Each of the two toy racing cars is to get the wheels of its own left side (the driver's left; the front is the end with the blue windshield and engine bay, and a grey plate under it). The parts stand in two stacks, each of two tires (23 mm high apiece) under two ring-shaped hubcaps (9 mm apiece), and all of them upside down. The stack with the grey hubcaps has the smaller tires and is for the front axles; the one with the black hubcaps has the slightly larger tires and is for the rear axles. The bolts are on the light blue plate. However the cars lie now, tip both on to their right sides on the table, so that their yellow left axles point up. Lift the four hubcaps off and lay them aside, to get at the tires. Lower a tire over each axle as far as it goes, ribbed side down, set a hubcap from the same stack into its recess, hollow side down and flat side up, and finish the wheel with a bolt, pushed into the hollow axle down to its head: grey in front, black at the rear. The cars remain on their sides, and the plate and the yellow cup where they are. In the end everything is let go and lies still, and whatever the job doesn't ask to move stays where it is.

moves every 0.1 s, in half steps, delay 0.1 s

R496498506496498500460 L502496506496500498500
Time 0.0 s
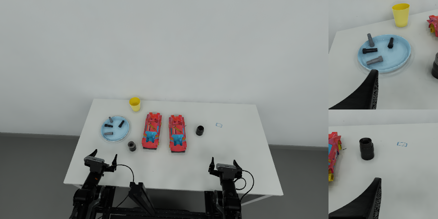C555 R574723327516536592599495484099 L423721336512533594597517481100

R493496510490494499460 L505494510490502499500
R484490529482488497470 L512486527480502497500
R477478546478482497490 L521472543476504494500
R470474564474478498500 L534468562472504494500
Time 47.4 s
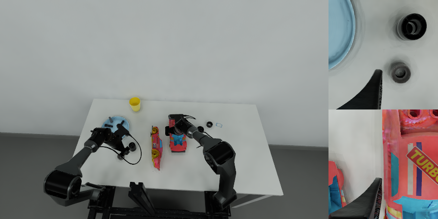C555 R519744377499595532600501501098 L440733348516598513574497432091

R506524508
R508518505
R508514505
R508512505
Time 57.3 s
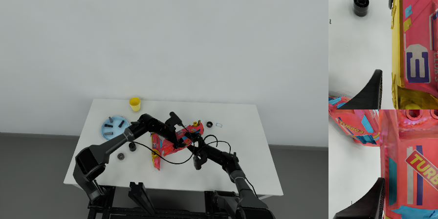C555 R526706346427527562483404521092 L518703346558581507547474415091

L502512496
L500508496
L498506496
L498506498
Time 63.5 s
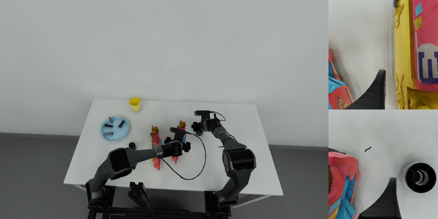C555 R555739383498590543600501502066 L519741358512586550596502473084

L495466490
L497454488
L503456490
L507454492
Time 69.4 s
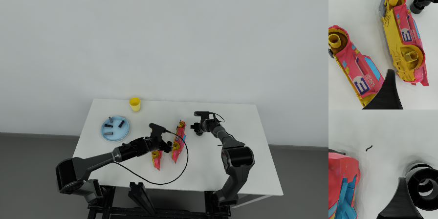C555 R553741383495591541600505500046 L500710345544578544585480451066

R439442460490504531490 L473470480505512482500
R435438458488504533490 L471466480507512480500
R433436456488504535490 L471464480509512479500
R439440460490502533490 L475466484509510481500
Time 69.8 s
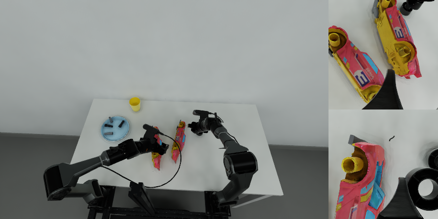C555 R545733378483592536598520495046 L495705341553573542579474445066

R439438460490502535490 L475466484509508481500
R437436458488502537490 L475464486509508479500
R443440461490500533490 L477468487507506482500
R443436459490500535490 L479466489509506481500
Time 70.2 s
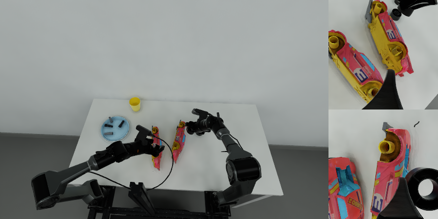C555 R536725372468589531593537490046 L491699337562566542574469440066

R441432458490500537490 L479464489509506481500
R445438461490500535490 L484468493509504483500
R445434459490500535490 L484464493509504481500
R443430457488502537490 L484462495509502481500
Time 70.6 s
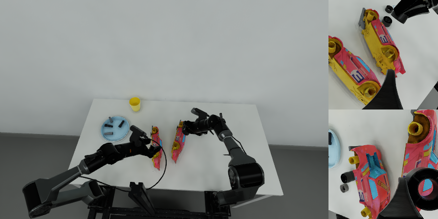C555 R529717366453584527585551486046 L488694335569559541568465436066

R449436461490502535490 L486466495509502483500
R447432459488502537490 L486464497507502484500
R445428457488500539490 L486462499509502481500
R451438459488500535490 L488468499507502486500
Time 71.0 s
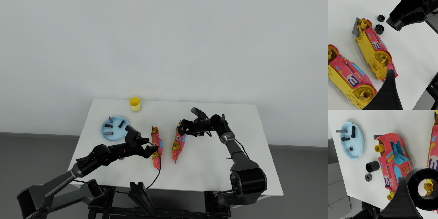C555 R522708362440576525574564481046 L486688333575551542563461433066

R449434455488498535490 L488468495507502486500
R447430453486498539490 L488466495507502484500
R453438457488498535490 L488472495505502486500
R451432453486498539490 L490468495505504486500
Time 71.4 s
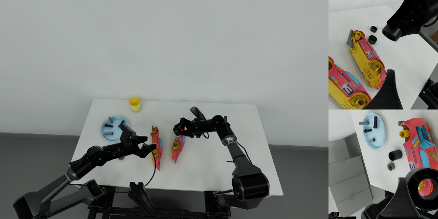C555 R515698357428566522561575476046 L484681332580542542558459430066

R445424447485498543490 L490464493507504484500
R440412442481498547490 L489454491509506481500
R438406440481498551490 L491448491509506479500
R442404439481498551490 L491446491509506477500
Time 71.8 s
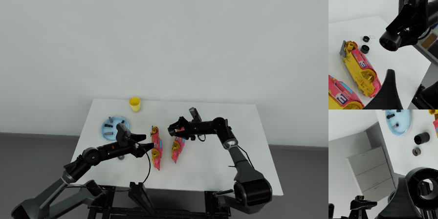C555 R507687351416551519544584469046 L483674331585533541552456427066

R444402441481496551490 L493442490510508475500
R448400443481496551490 L494438492512508475500
R452400443481496551490 L494438492514508473500
R461410448483496547490 L492446493512506475500
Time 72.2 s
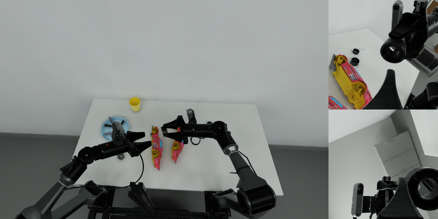C555 R498673343406529515521589461046 L482666330590520539543454422066

R471422458486498539490 L494454494511506479500
R480436469488500533490 L494468496507504484500
R484448475492500527490 L496478498505504488500
R491462483495500518490 L496488500503502492500
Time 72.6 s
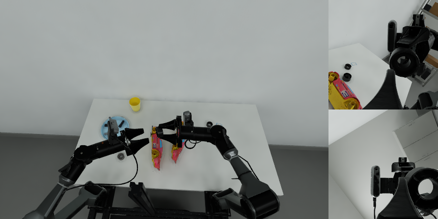C555 R493663337401512512505589454046 L481658330592507537537455419066

R493468484495500514490 L502492502502502494500
R493470484495498514490 L508496505
R493470484495498514490 L510496507500500494500
R495470484497498514490 L512494507502500494500
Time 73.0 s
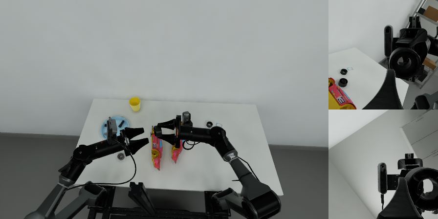C555 R492659336401506513499587451046 L482656328594504535533456416066

R497476486497500510490 L513496513
R499480490499500508490 L515502517
R500486492500500506490 L513506521
R500488492500498506490 L509506519
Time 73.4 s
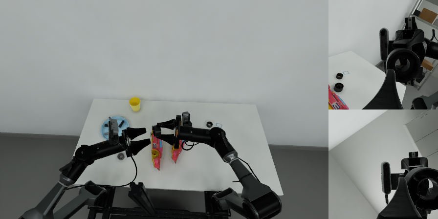C555 R491657335401503513496587450046 L484655328594501534531457415066

R500488492500498506490 L505504518
R501488492 L503502514
R501490492 L501502514
R500492492 L501502514
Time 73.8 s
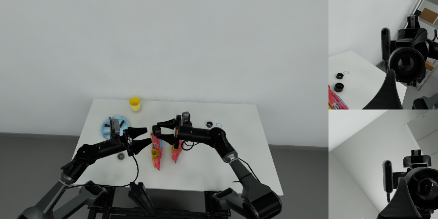C555 R491656335401502513495586450046 L485655328594501534531457415066

R500496494 L501502514
R500498496 L499502512
L499502508
L500500504
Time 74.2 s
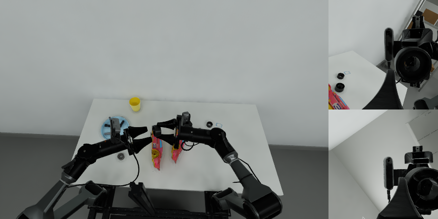C555 R491656335401501513494587450046 L485655330594501535532456416066

hold
hold
hold
hold
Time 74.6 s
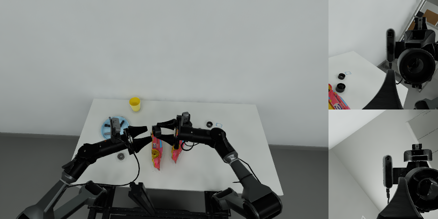C555 R491656334401501512494587450046 L485655330593501536532456416066

hold
L510500503
L518500507
L523502509500498502500
L514502507
L512500507
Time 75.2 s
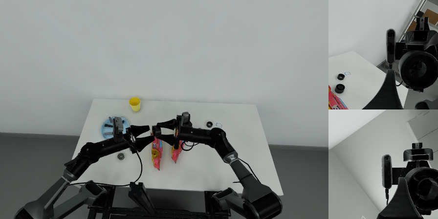C555 R491656334401501512494587450046 L487656331593501536532455417066

L512502505
L516502505
L518502505500498502500
L516500505
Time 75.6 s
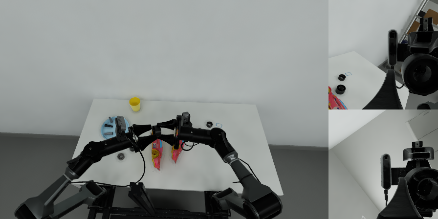C555 R491656334401501512494587450046 L489656332593502537534456417066

L508500503
hold
hold
hold
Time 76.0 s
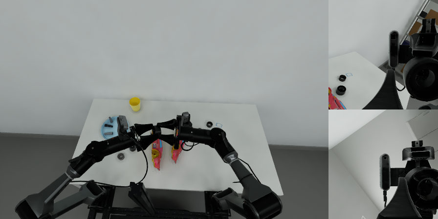C555 R491656334401501512494587450046 L491656333593502538535455417066

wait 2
L502500498502500500469
L502500498502500500469
L500500500500500500482
L500500502500500500490
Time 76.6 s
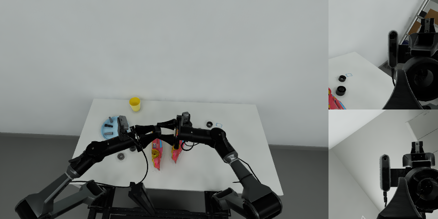C555 R491656334401501512494587450046 L491656333593502537534456417046

L500500500500500500490
L500500500500500500490
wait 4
R500500500500500500519
R500500500500500500519
R500500500500500500512
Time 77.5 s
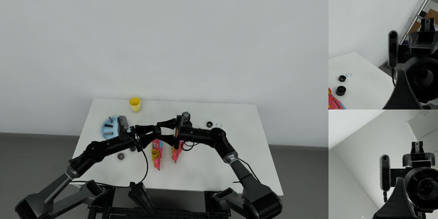C555 R491656334401501512494587450057 L491656333593502537534456417046

hold
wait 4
R514502499 L492504499
R526502500 L484506497498500504490
R545518509495504490500 L486528501493500514490
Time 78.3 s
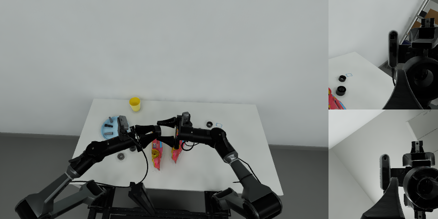C555 R492656334401500512494587450063 L491656333593502537535456417046

R555534519491508483500 L492550504488500525490
R554554531486510471500 L504564508486500535490
R549568541482512465500 L513568515486500539490
R534554534486510471500 L513552511490500531490
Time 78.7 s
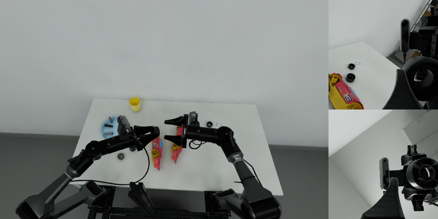C555 R500660337402509516499584446063 L489662335591516539542457420046

R535556540484512471500 L515558513488500531490
R537562546482514467500 L517566517486500535490
R532552538486512473500 L513548511490500527490
R537556542484512471500 L513554511488500531490
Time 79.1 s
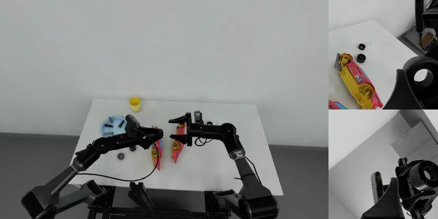C555 R505667342405524519508579440063 L492671338587533538549459423046

R541562546484514469500 L515560511488498535490
R535552540486512473500 L513550509490498529490
R539556540484512471500 L513558509488496531490
R545560545484514467500 L517562511488496535490
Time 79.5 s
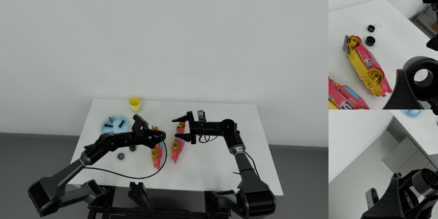C555 R510676348412541522516571432063 L495682340578551535557463426046

R541550540486514473500 L515548509490496529490
R545556541484514471500 L515554509490494531490
R549560545484514469500 L516560507490494535490
R543550539486512473500 L514548505494494528490
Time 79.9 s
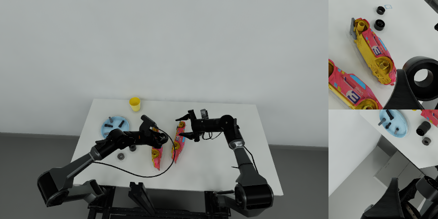C555 R516684354420556523522563425063 L498691342568566532564469430046

R545556539484514471500 L514554505494492530490
R549560541484514467500 L516558505492492533490
R542550535486512473500 L514546503494492528490
R546554537486514469500 L514552503494490530490
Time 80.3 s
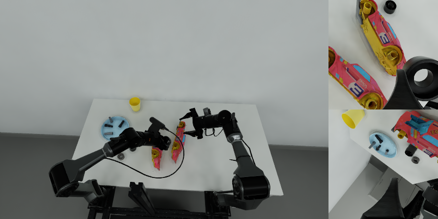C555 R522693360431569522526552419063 L501700342554578530571477433046

R551558541484514467500 L518556501496488534490
R544550535486512473500 L514546499498490528490
R544556535486512471500 L514552497498490530490
R548562537484512467500 L516556495496488532490
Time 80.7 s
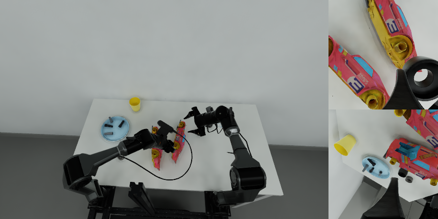C555 R529701365443580520527541413063 L505709342538587529577488437046

R542552533488512471500 L516546495498490528490
R544558533486512471500 L514544501499490524490
R546560535486512469500 L513540509501490522490
R542554531488512473500 L513530511501492516490
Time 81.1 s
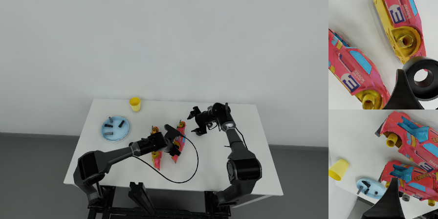C555 R535709370457589517527530408063 L508718341524593528580498440046

R546560531488512469500 L507518512501494510490
R546564533488514467500 L505508514502496506490
R542558533490512471500 L503502514
R544562533490514471500 L499498512
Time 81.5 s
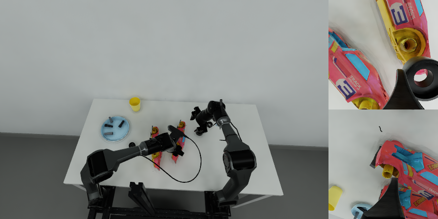C555 R542719375472595511524518405063 L510722342518594528581502442046

R548566533490514469500 L497496508
R544564531492512470500 L495494508
R542562531492512472500 L495494508
R538556530496510474500 L493496508
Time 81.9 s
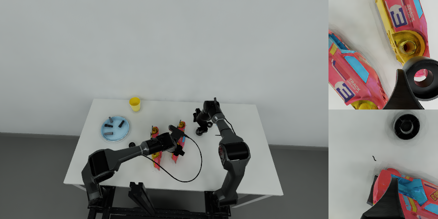C555 R548729378487599504520507402063 L511723343518594528582502442046

R534550528499508478500 L494496506
R530542526501506480500 L496496502
R524534525501506484500
R517522521503504488500
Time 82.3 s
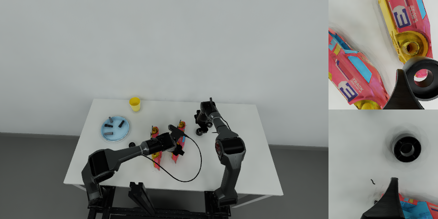C555 R552737381498600501515501401063 L510722343516594529582504443046

R515518517503502490500
R513516515503502490500
R513518517503502490500
R513518517503502492500
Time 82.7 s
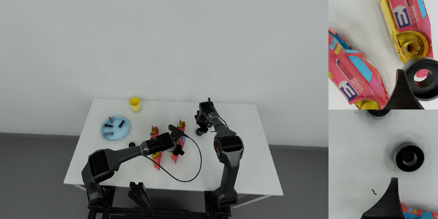C555 R554740382502600500513499401063 L510722343516594529582504443046

R515518517503500492500
R515516515503500492500
R513512515505500492500
R509506513506500494500
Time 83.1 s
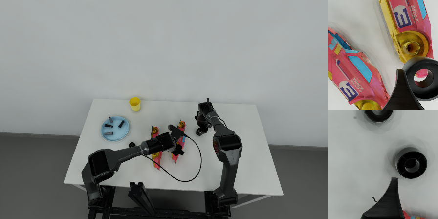C555 R555743382505600499512498401063 L510722343516594529582504443046

R507504512506500496500
R505504510
R507504510
R506504508
